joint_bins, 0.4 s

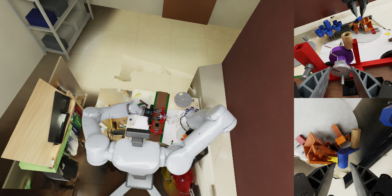R joints 36 -49 -93 -110 102 35 -4, 270 -393 71, -10 -25 -96, 65 -75 13, 25. L joints 33 -60 7 -81 -34 -9 -23, 383 -117 79, 7 -88 -48, -96 8 -28, 37. Camera -155 -47 1355, 48 3 -88, 10 -99 2

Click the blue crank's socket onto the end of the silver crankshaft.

125 128 129 130 128 127 128 79 128 128 128 128 128 128 128 0
